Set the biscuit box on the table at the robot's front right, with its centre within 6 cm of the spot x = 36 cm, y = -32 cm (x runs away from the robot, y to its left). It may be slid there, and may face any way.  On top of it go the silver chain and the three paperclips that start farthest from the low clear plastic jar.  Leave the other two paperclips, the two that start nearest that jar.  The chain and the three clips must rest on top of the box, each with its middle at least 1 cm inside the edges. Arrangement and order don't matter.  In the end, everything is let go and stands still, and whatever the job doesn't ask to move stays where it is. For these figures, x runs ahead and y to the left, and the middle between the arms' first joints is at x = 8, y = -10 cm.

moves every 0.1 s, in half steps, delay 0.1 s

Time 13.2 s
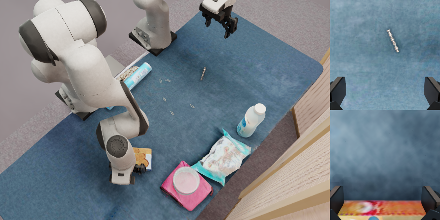C563 R464793325499600500400499506085e438635375 L554715445502600499426502567085e464632525

R510490591
R510490586
R509490568
R508488559
R507488552
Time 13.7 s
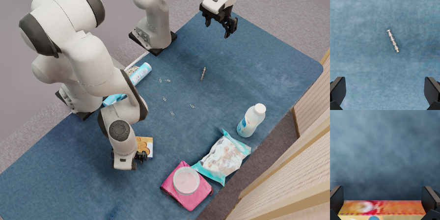C563 R465793337499600500400499506085e438633380 L554715445502600499426502567085e464632525

R507490551
R508490549
R508492544
R509492542
R507492540
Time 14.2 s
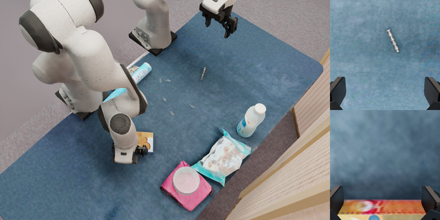C563 R465792342500600500400500507085e437632382 L554715445502600499426502567085e464632525

R507492540
R506492537
R507492531
R506492526
R506492522
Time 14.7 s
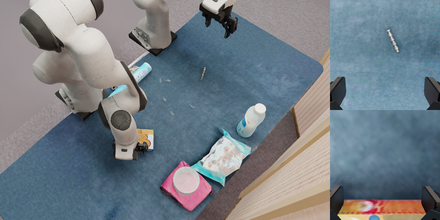C563 R466792345500600500400500507085e437631383 L554715445502600499426502567085e464632525

R507492520
R505492519
R505492519
R503494514
R501496507
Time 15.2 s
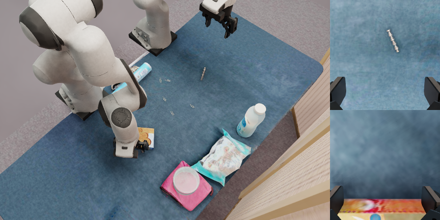C563 R466792347500600500400500508085e437631384 L554715445502600499426502567085e464632525

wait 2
R500502496
R500502496
R500502496
R500502496
R500502496
R500502496
R500502496
R500502496
R499478491
R498454488
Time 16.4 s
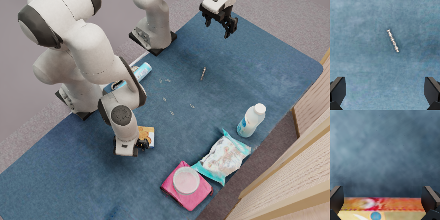C563 R466791347500600500400500508085e435630386 L554715445502600499426502567085e464632525

R503414493502498501500
R512378503503494499500
R527386535501484498460
R537406563502474496460
R537440578501470498460
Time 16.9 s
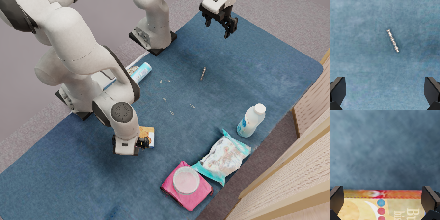C563 R468778346499600500400499505077e422625393 L554715445502600499426502567085e464632525

R541472590500466500460
R545492590499464502475
R548500583498464504484
R548502583498464504495
R548502584499466502500
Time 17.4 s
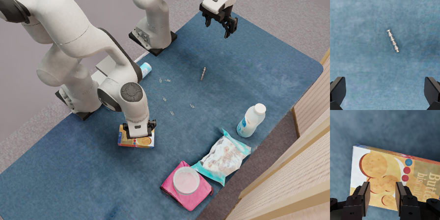C563 R479772362501600500402501482029e414623400 L554715445502600499426502567085e464632525

R545504585501466503500
R542504588501466503500
R536504592501464503500
R534504592501464503500
R526506595501464503500
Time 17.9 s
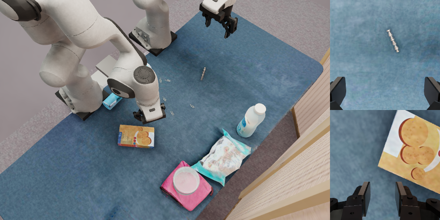C563 R488772378501600499407501463029e415623403 L554715445502600499426502567085e464632525

R519508596501462503500
R514510592501462503500
R518516592501462503500
R524522588501464503500
R529528581501466503500
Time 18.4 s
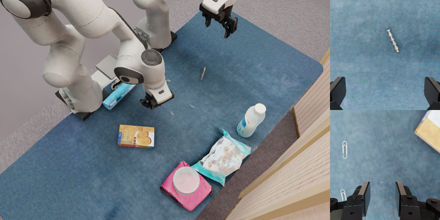C563 R492772395501600499417501445029e417623405 L554715445502600499426502567085e464632525

R528526559501472503500
R529532546501476503500
R527536535501480503500
R526538532501484503500
R522536531501484503500
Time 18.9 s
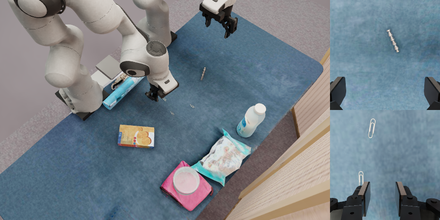C563 R496775404501600499424500435029e423624407 L554715445502600499426502567085e464632525

R519532527501486503500
R518528525501488503500
R515524521501488503500
R515522521501490503500
R515522521502490501500
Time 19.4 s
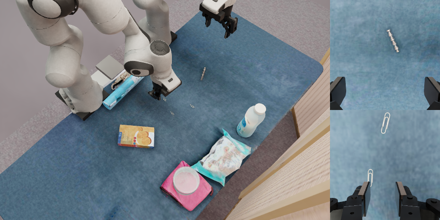C563 R498778408500600499427500432029e429625407 L554715445502600499426502567085e464632525

R513522521502490501500
R511520515502490501500
R508516512501492503500
R508514507501492503500
R508512507501494503500
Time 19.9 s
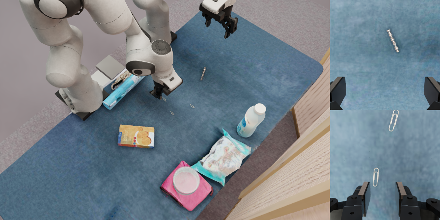C563 R499780410500600500428500431029e432626408 L554715445502600499426502567085e464632525

R506510507502494501500
R504510506502494501500
R504510506
R503508503
R504504502
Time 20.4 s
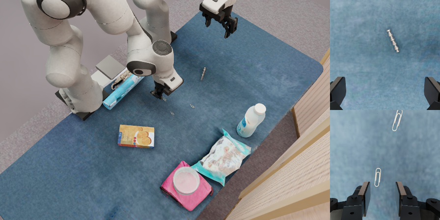C563 R499781410500600500430500429029e433626408 L554715445502600499426502567085e464632525

hold
hold
hold
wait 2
R501516503498508499500
R502528505498516499500
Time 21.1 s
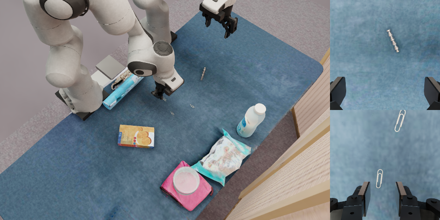C563 R500781410500600501430501429029e436627408 L554715445502600499426502567085e464632525

R501540507499522502500
R501544509499522502500
R502536505499516502500
R503532503499512502500
R504526502497508501500
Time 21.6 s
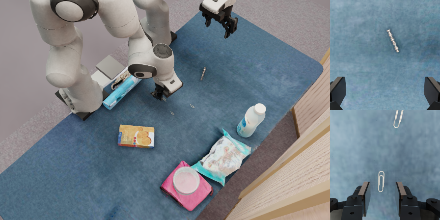C563 R500787412500600501424501435029e441629408 L554715445502600499426502567085e464632525

R504524500497506501500
R504520500
R503516497
R504514495
R502512494
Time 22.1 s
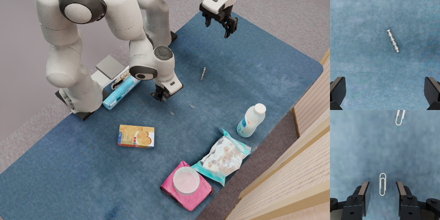C563 R500790412500600501423500436029e446631409 L554715445502600499426502567085e464632525

R502510494
R502510496
R502508496
R503508497
R504506495
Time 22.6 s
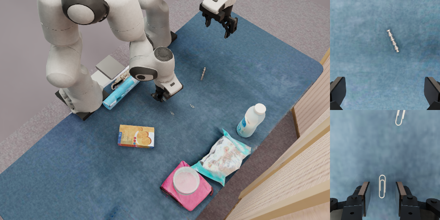C563 R500791412500600501423500436029e447632409 L554715445502600499426502567085e464632525

R504506495
R502504494
R502504496
R502504496
R502504496
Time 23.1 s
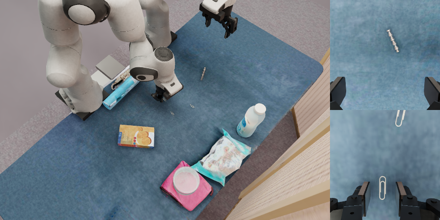C563 R500792412500600500423500437029e447632409 L554715445502600499426502567085e464632525

R502504496
R501504498
R501504498
R501504498
R501504498
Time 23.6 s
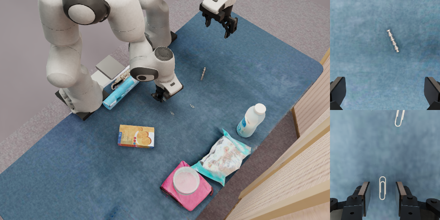C563 R500792412500600500422500437029e447632409 L554715445502600499426502567085e464632525

R501504498
R501504498
R501502498
R501500498
R501500498500500500471
R501500498500500500471
R501500498500500500471
R500500500500500500485
R496496505502500501493
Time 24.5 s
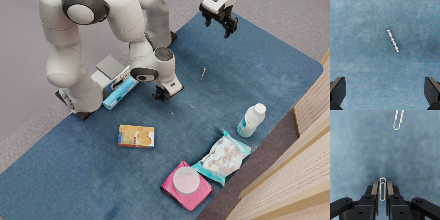C563 R501791411500600499422500437007e447632408 L554715445502600499426502567085e464632525

R496496505502500501493
R496496505502500501493
R496496505
R496496505
R496496505
R496496505
R497484503
R496472500
R486436481
